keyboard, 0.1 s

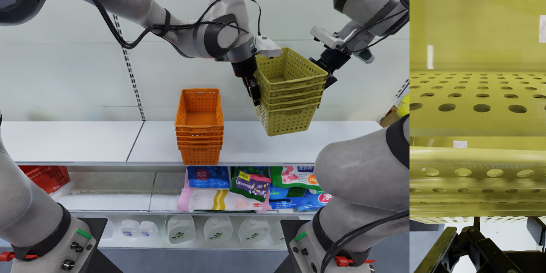R 342 356 633, -52 85 -1, -8 -4 100, 62. L 174 377 614, 38 93 3, 11 -1 -99, 62. Camera 628, -1 67 74, 100 2 0

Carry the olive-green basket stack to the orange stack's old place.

R> a26 r23 s3 x1 L> a18 r24 s1 l1 x1
